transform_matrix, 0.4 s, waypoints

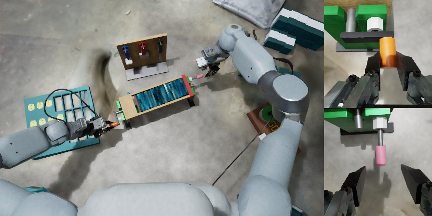R 573 -228 169, -6 20 -98, 95 32 1, 50. L 332 216 126, 21 -61 -76, -95 -33 -1, 20. Camera 126 -12 1329, 23 -1 -97, -3 -100 0
right matrix: -0.318 0.946 -0.058 0.573 0.925 0.323 0.198 -0.228 0.206 0.010 -0.978 0.169; gripper: 0.050
left matrix: 0.247 -0.945 0.215 0.332 -0.724 -0.327 -0.608 0.216 0.645 -0.006 -0.764 0.126; gripper: 0.020

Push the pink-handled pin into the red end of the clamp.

right matrix: -0.318 0.947 -0.056 0.570 0.926 0.322 0.198 -0.222 0.206 0.011 -0.979 0.148
left matrix: 0.245 -0.945 0.216 0.332 -0.723 -0.327 -0.609 0.216 0.646 -0.007 -0.763 0.126; gripper: 0.000
